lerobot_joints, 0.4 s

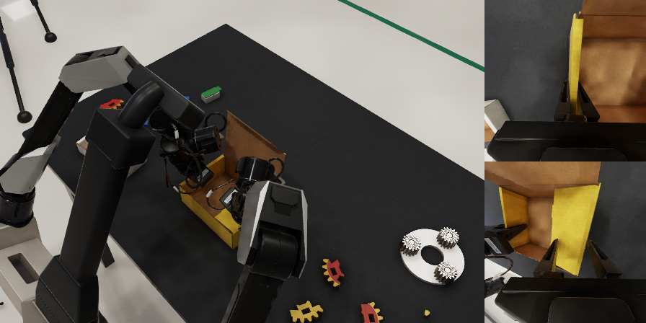R joints 40 95 -57 1 -13 28, 322 -81 64, 35 36 -87, 11 -93 -34, 54. L joints -49 106 -73 21 33 -37, 331 88 32, 34 -1 -94, -1 -100 1, 9. Camera -106 -516 964, 45 47 -76, 72 -69 0
{"right_j1.pos": 40.4, "right_j2.pos": 94.8, "right_j3.pos": -56.9, "right_j4.pos": 1.3, "right_j5.pos": -12.8, "right_j6.pos": 28.4, "right_grip.pos": 56, "left_j1.pos": -49.4, "left_j2.pos": 105.6, "left_j3.pos": -73.1, "left_j4.pos": 21.2, "left_j5.pos": 32.8, "left_j6.pos": -37.3, "left_grip.pos": 9}

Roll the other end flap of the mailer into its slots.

{"right_j1.pos": 43.0, "right_j2.pos": 99.5, "right_j3.pos": -62.0, "right_j4.pos": 7.2, "right_j5.pos": -20.4, "right_j6.pos": 31.6, "right_grip.pos": 55, "left_j1.pos": -49.4, "left_j2.pos": 105.6, "left_j3.pos": -73.1, "left_j4.pos": 21.2, "left_j5.pos": 32.8, "left_j6.pos": -37.3, "left_grip.pos": 0}
